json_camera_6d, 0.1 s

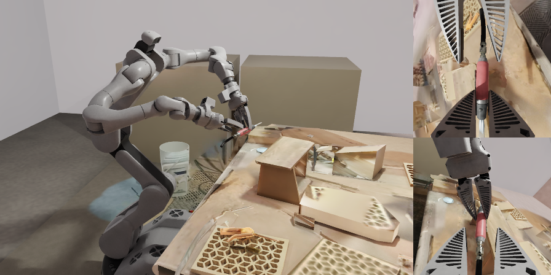R 136 -45 1725, 76 24 60, 64 -20 -74, 65. L 199 -48 1785, 35 92 -20, -56 37 74, 26. Base. Camera 867, 0 -94 -34
{"right": {"position": [0.136, -0.045, 1.725], "rotation": [0.056, -0.951, 0.303, 0.645, -0.197, -0.739], "gripper": 0.065}, "left": {"position": [0.199, -0.048, 1.785], "rotation": [-0.751, 0.141, -0.645, -0.562, 0.374, 0.738], "gripper": 0.026}, "base": [0.000, 0.000, 0.000]}

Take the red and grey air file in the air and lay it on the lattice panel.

{"right": {"position": [0.136, -0.045, 1.725], "rotation": [0.057, -0.952, 0.301, 0.644, -0.196, -0.739], "gripper": 0.066}, "left": {"position": [0.184, -0.059, 1.774], "rotation": [-0.753, 0.142, -0.643, -0.560, 0.375, 0.739], "gripper": 0.010}, "base": [0.000, 0.000, -0.001]}
